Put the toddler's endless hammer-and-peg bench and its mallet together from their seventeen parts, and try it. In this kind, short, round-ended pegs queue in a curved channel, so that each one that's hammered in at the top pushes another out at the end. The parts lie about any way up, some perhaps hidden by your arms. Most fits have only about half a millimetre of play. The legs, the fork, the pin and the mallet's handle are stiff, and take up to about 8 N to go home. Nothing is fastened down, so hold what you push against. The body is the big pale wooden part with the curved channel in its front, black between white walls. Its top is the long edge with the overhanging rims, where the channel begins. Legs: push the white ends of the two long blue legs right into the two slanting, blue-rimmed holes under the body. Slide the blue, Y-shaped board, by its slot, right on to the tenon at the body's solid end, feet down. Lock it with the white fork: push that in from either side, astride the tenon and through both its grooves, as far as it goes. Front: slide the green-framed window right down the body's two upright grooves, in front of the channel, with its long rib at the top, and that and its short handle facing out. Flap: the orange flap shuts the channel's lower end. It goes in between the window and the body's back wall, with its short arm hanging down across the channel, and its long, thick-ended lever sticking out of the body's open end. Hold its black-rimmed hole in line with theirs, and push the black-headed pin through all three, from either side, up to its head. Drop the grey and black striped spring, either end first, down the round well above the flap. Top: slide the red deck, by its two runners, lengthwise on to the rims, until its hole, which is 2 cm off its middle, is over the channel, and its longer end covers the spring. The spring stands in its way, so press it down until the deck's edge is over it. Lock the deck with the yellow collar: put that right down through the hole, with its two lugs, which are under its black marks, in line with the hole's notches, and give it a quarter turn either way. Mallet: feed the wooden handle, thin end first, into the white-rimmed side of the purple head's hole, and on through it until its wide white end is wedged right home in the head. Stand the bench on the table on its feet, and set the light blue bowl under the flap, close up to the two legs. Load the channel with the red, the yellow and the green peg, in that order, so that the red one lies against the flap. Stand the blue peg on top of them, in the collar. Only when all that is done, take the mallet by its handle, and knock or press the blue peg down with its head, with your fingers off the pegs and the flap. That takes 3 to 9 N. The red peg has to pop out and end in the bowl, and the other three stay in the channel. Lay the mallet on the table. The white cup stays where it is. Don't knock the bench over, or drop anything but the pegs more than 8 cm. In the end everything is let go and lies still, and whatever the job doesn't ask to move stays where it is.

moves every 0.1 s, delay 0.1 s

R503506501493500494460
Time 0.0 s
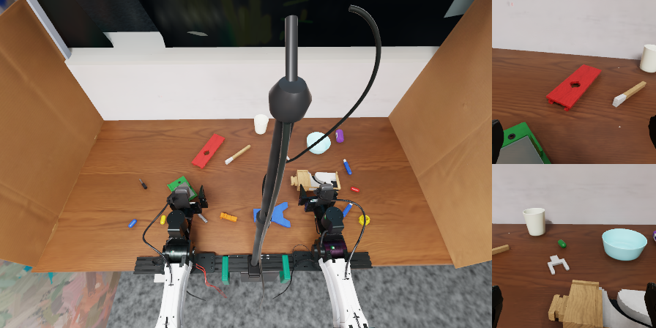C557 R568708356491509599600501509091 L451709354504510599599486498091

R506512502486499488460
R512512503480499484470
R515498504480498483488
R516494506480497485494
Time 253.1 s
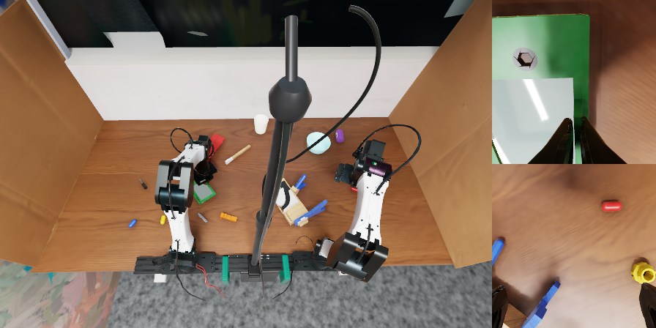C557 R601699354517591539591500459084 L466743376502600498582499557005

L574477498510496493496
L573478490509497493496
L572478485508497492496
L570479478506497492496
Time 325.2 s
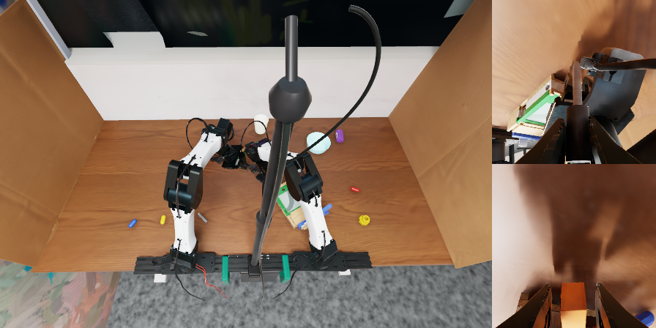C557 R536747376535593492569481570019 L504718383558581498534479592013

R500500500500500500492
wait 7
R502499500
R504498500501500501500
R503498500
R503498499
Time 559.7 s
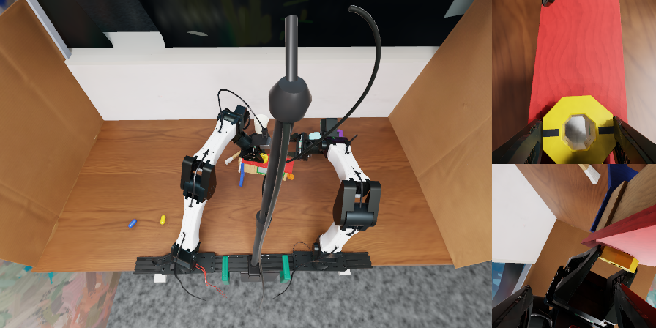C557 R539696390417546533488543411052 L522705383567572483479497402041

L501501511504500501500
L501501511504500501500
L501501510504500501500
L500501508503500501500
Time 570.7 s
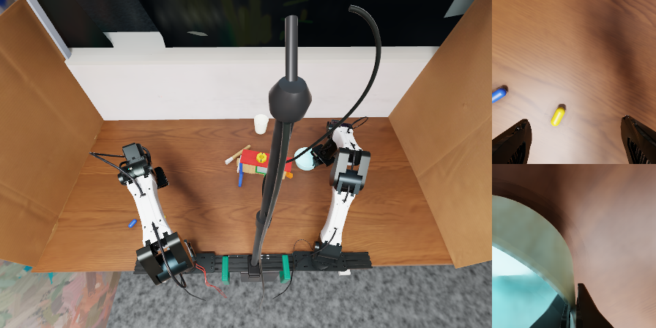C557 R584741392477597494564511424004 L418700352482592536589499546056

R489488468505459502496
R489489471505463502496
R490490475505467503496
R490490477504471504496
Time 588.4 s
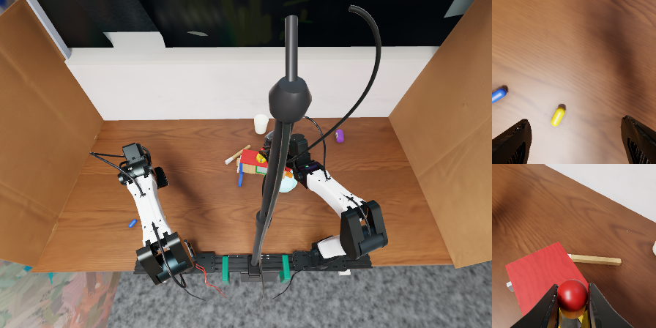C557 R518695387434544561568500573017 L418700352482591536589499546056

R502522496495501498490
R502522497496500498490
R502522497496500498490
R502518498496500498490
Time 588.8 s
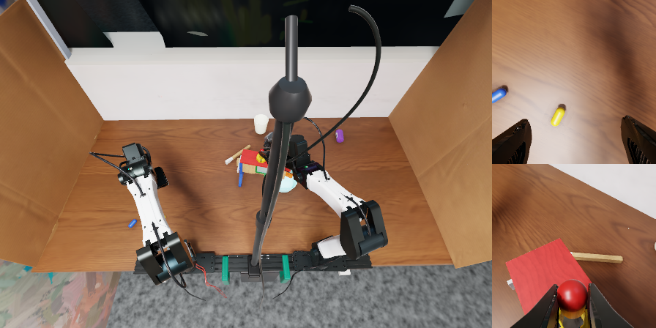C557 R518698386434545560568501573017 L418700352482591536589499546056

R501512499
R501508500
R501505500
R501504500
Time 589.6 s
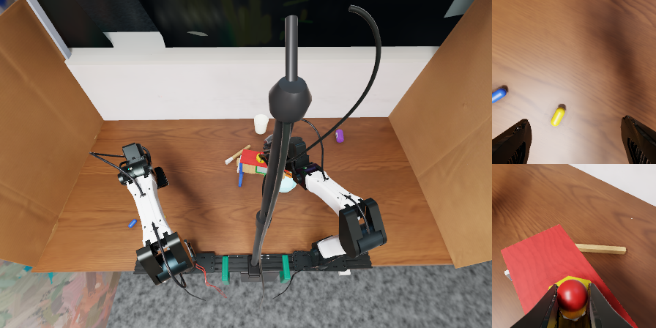C557 R519701386435548559568502573017 L418700352482591536589499546056

hold
R500500500500500500516
R500500500500500500516
R500500500500500500512
hold
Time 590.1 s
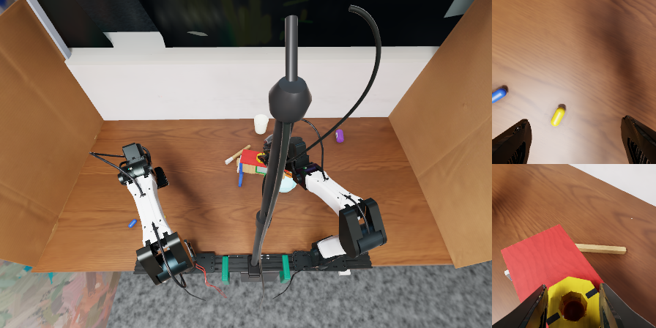C557 R519701386435548559568502573032 L418700352482591536589499546056

hold
hold
R507485494 L498511500492504500486
R514470489 L495521499484508501486
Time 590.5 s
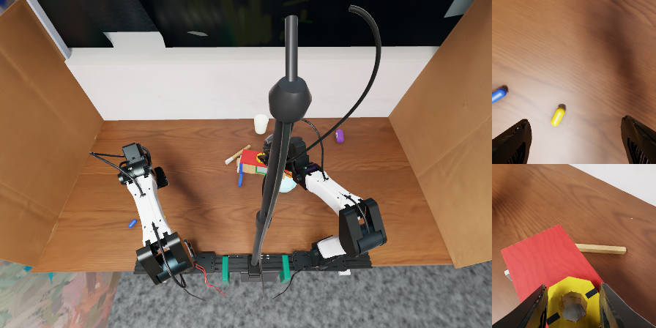C557 R519702385435549558568502573032 L418700352482592535589500546050

R522462511504505501500 L493531497476512500493
R528458540509511502500 L491533496473514500500
R531468564512515503500 L492532495472516499500
R532485574511517502500 L493533494471517498500
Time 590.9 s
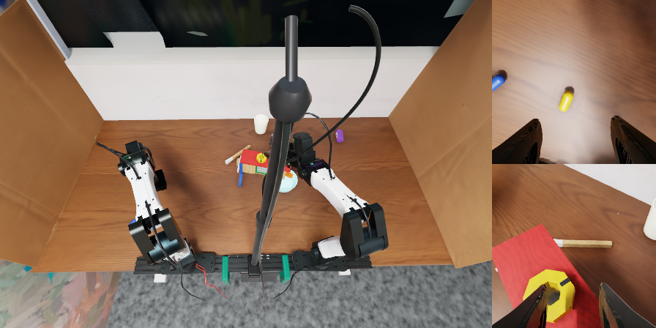C557 R527695393440547565574501567032 L417713350490599508594507535043

R536501574508517501500 L494532492470518497500
R538506572507517502500 L494531490471519496500
R540510566508514501510 L494529489472519494500
R540516561507511501510 L494528489473518493500
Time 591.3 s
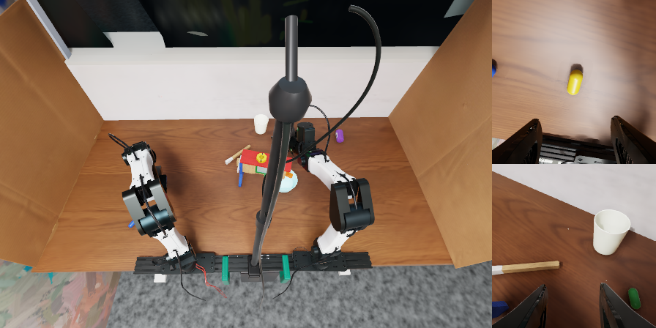C557 R538702416452543577584497554037 L416725347498597475598507516043

R538528549504506499505 L496528489475517493500
R536537540502502498500 L497527489478515493500
R529544524500496498500 L498527487485509496500
R524548513498492499500 L498528486492505498500
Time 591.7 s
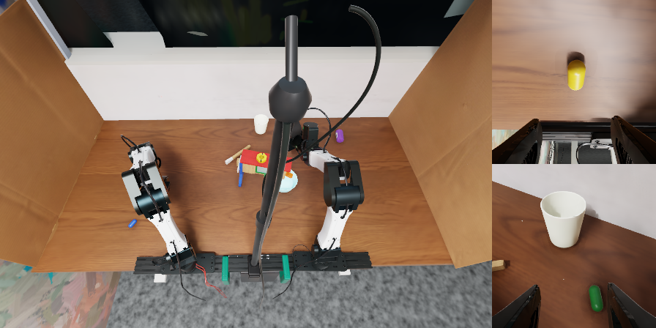C557 R550721428458546578587497549041 L415735343501588452600500502043

R519548506497492500500 L499520488496502500500
R516547505496493501500 L501511488495502499500
R504535513499495501500 L500505492496502499500
R494523522502496501500 L499505493497502500500
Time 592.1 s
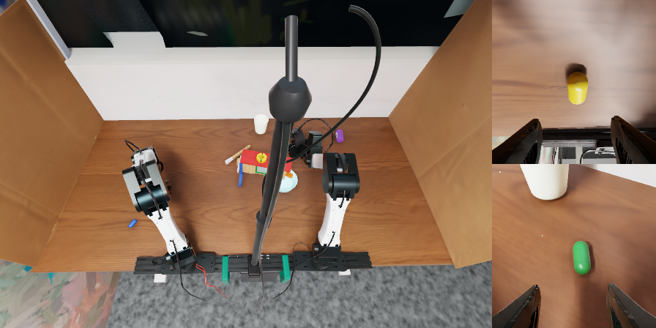C557 R557742427455554571585502552041 L415738342501588452600500501043

R492502523505497501500 L500505493497501500500
R495489518506498501500 L500504493497501500500
R496483513506498501500 L500503495
R496484512505498501500 L499502497
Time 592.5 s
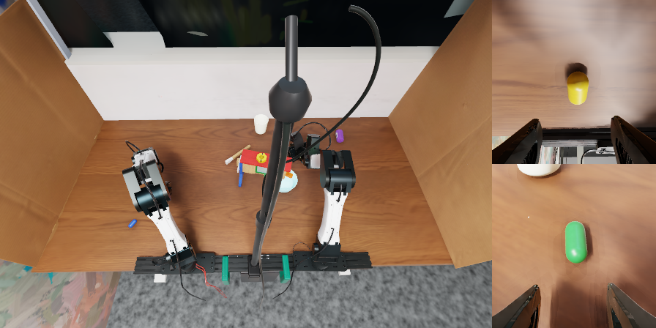C557 R557746430455554571585502553041 L415739341500587451600500500043

R496485511505498501500 L500501498
R496485511505498501500
R496489508503499501500
R497494504
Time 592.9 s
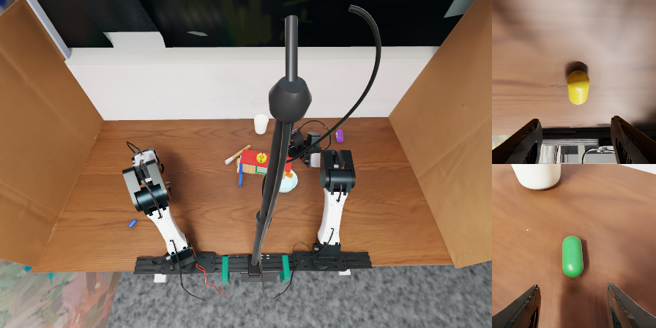C557 R556743433454551573584501554041 L415740340500586450600500500043

R497498502
R498500500
R498500500
hold
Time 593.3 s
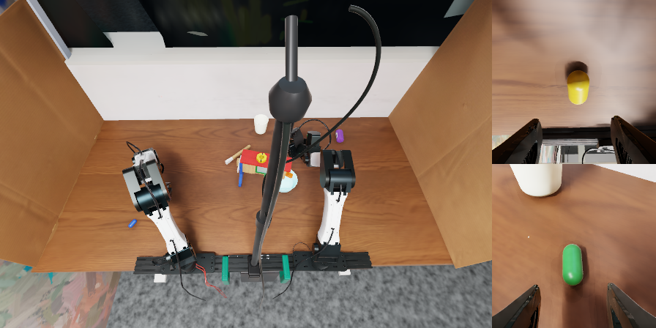C557 R556742433453550573584500554041 L415740340500586450600500500043

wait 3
L500509496499500499500
L500517493
L500522489
L500522488498501499500
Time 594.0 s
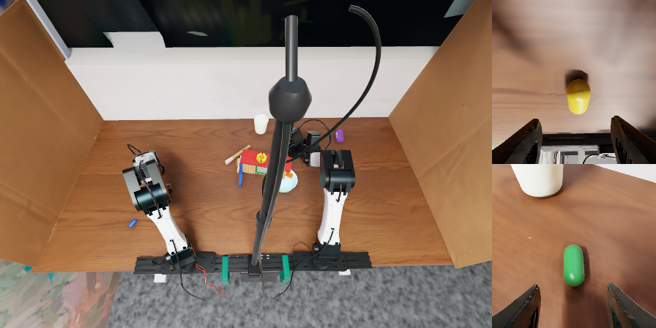C557 R556742433453550573584501554041 L416744339500587450600500500043

L499519490
L499517491
L499511494
L499505496
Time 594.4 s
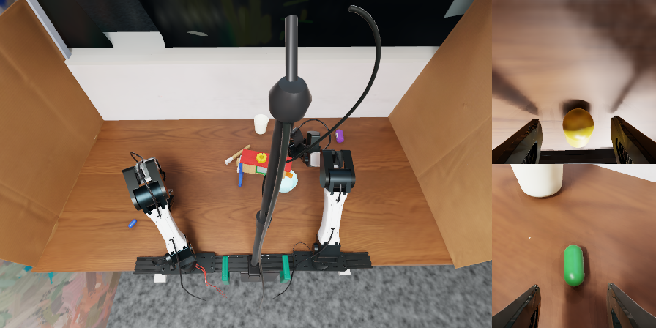C557 R556742433453550573584501554041 L416750336500586449600499499043

L499502498
L499502498
L499502499
L499502498
L499501498
L500501498
L500501498
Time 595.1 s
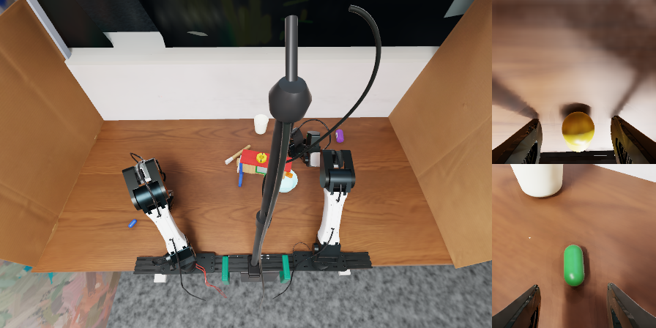C557 R556742433453550573584501554041 L416750336500586449600499499043

L500501498
L500501498499500500464
L500501498499500500464
L499501500500500501485
L499501501500500501491
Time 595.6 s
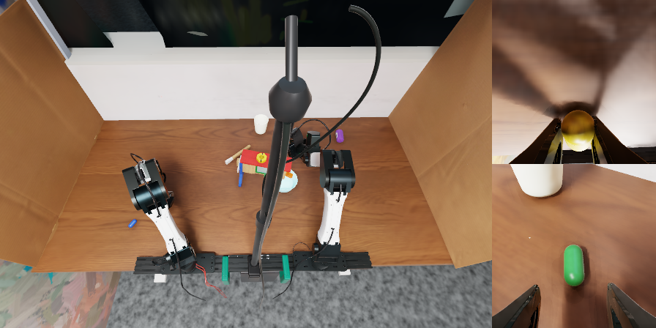C557 R556742433453550573584501554041 L416750335501585448600498499017

L499501501500500501491
L499501501500500501491
L499501501
hold
hold
hold
hold
L499501501
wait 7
L501487502501499500490
L503472502502499499490
L511468524512501497490
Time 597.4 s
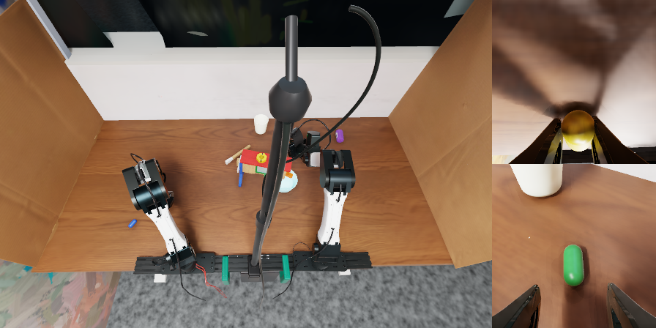C557 R556742433453550573584501554041 L417749333502584445600497499017

L518467551524503497490
L529468575535506495490
L540470583539509492490
L547468582539511489490
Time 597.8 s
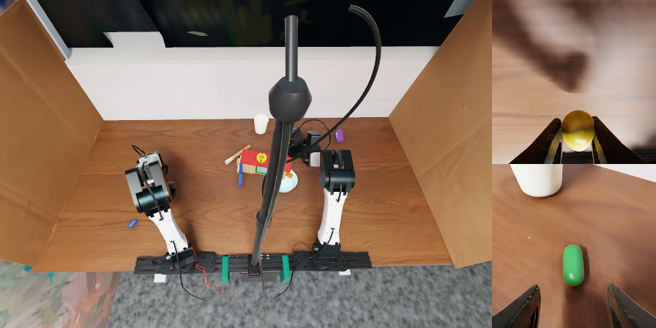C557 R556742433453550573584501554041 L421744349499594467600498492017

L551463578538512488490
L556456574537514487490
L560450569536516486490
L563443562535517485490
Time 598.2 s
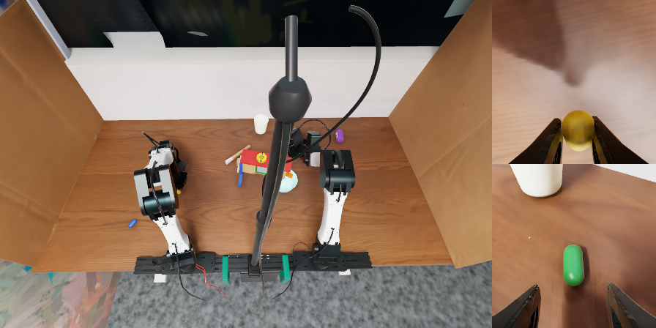C557 R556742433453550573584501554041 L435738371505600501597496478017

L566438557534518484490
L569432550533519483490
L571428545532520483490
L573424535531522483490
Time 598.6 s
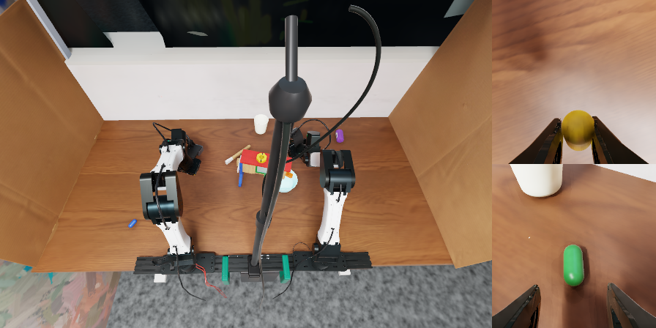C557 R556742433453550573584501554041 L452727388518594529592495460017

L574420529531522483490
L575417519530523483490
L576415513528523483490
L576414503527524482490
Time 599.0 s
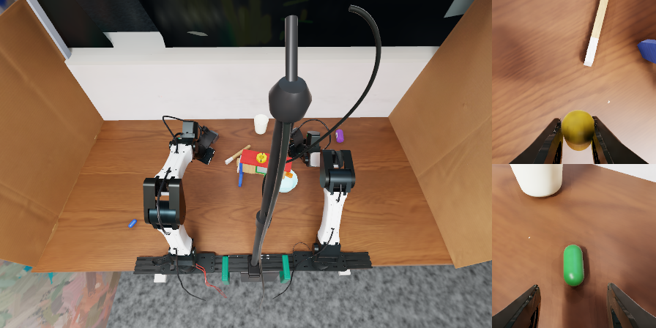C557 R556742433453550573584501554041 L472712397537580548581497442017

L576414497526524482490
L576417487523523482490
L576419481521522483490
L575433473515518484490
